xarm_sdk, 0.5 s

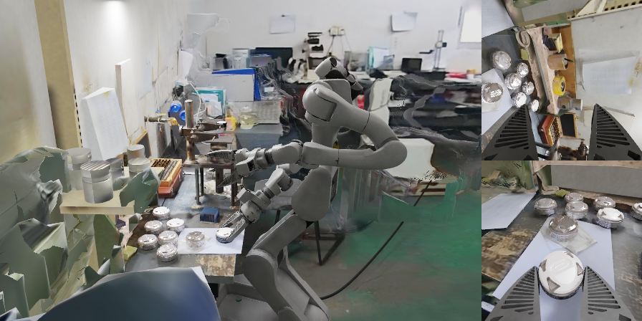R 358 154 33, 57 48 -67, 65 -76 1, 85. L 364 252 362, 94 -2 -35, 35 -3 94, 119. Camera -328 1662 974, 36 -87 -34, -92 -38 0
right.set_servo_cartesian([357.8, 154.4, 32.6, 179.2, -48.0, 40.9])
right.set_gripper_position(599)
left.set_servo_cartesian([364.1, 252.1, 361.7, 110.6, -1.0, 88.6])
left.set_gripper_position(841)

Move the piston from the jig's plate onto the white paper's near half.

right.set_servo_cartesian([352.9, 156.5, 30.9, 180.0, -48.0, 40.4])
right.set_gripper_position(311)
left.set_gripper_position(845)
